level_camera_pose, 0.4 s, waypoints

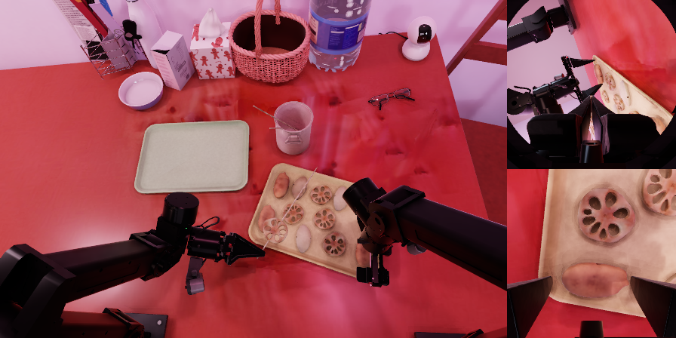R 180 756 201, 0 100 -1, 15 1 99, 85. L -49 681 186, 94 31 -12, -26 91 33, 1. Camera 778, -8 87 49, 100 9 0
R545689300500600499515501599085 L488670297594531488474591533001

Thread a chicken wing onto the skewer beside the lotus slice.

R545689301500600499515501599081 L488670296594531488474591533000
